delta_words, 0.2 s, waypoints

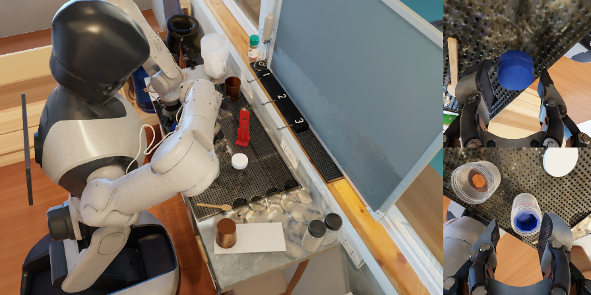R -33 921 756, 10 98 18, 85 1 -52, 50. L -188 1044 930, 0 100 0, -59 0 -81, 54. Camera 1082, 0 78 62, 100 0 0

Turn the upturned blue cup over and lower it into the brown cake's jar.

R right 0 tipaway 0 close 1 L right 0 tipaway 0 close 42
